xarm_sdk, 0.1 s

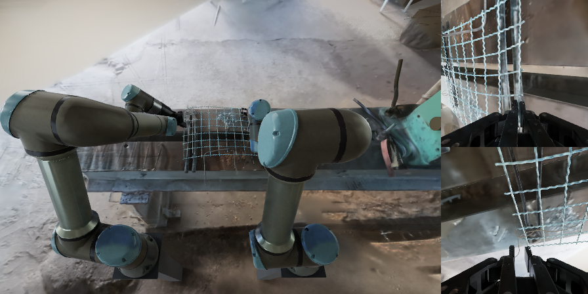R 612 -169 95, 61 -6 -79, 21 97 9, 19. L 585 176 52, 11 -58 -81, 4 81 -58, 4. Camera -130 -2 968, 54 -1 -84, -1 -100 0
right.set_servo_cartesian([611.6, -169.5, 95.2, 173.6, 37.0, 164.0])
right.set_gripper_position(181)
left.set_servo_cartesian([584.6, 175.5, 52.2, -144.2, 6.5, -178.3])
left.set_gripper_position(42)

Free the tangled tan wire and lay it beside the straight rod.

right.set_servo_cartesian([629.2, -170.9, 72.8, 174.1, 37.2, 164.3])
right.set_gripper_position(184)
left.set_servo_cartesian([584.7, 175.4, 52.4, -144.1, 6.4, -178.3])
left.set_gripper_position(0)
